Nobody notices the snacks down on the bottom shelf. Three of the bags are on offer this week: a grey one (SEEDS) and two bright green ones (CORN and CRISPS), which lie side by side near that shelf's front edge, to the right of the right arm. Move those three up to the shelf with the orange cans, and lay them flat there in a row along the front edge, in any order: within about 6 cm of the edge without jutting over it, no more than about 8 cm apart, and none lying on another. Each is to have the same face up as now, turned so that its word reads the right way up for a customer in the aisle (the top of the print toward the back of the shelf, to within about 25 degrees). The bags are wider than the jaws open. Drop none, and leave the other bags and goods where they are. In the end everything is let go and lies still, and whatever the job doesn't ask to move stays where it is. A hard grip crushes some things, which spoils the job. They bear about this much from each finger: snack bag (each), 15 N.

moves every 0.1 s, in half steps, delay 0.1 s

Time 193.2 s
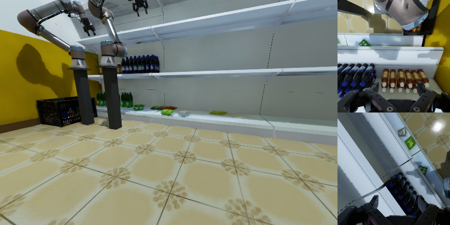C513 R438339599515582556421544457087 L267359671515588544406499535087

R506504498
R519512489499504503500
R540526476500506504500
R567546458499510509500
R593568441500514511500
R620594427499518513500
R641620415500524517500
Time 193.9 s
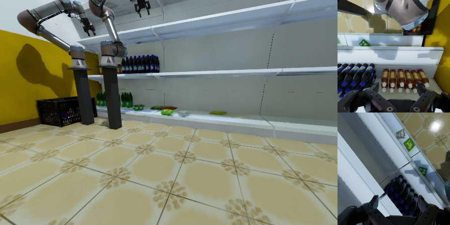C513 R445344594515582555418542460087 L267359671515588544406499535087

R657646407499528520500
R669672403500530522500
R632640425498524518500
R633660427498526518500
R633684429498528518500
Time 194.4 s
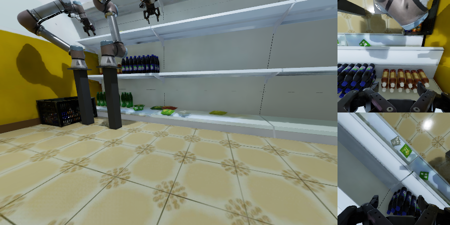C513 R468365581514584552410533471087 L267359671515588544406499535087

R641718426499534520500
R611680443498528518500
R608702447498530518500
R601720451499532520500
R598752455498536522500
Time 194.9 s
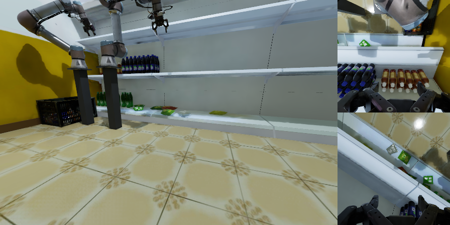C513 R486393571514586549404524486087 L267359671515588544406499535087

R573704468498530518500
R565718474498532518500
R551728483498534518500
R543746488498536518500
R531758497499538520500
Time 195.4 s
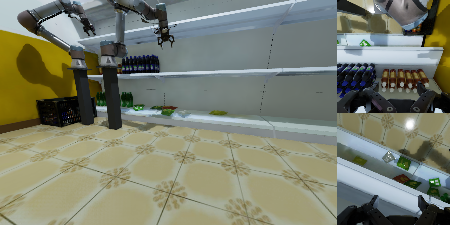C513 R498426565514588546401515502087 L267359671515588544406499535087

R517700500499530515500
R507694506499530515500
R495684510499528513500
R487686516499530513500
R479680518499528513500
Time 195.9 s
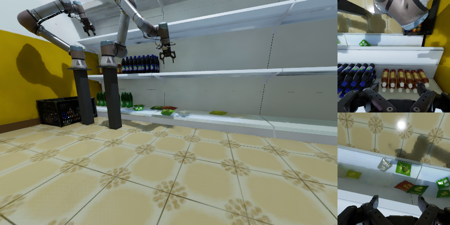C513 R501458565515589543402507519087 L267359671515588544406499535087

R475662520499526513500
R474638521498524511500
R475610518499520509500
R480580514500514506500
R486552509500508504500
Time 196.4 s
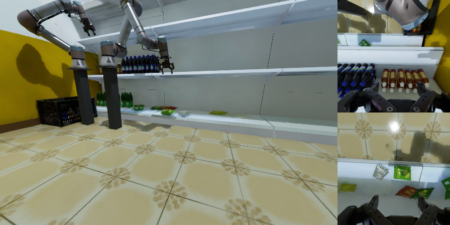C513 R498481568515590540405501532087 L267359671515588544406499535087

R492530507
R495516504
R497508503
R499504503
R499504503
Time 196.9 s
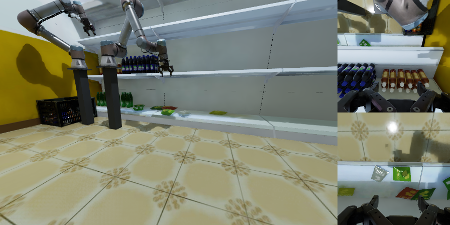C513 R497486568515591540406500535087 L267359671515588544406499535087

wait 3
R500514504500502500500
R500524506
R502536506498504501500
R503542507
R503546507496506501500
R503548507496506501500
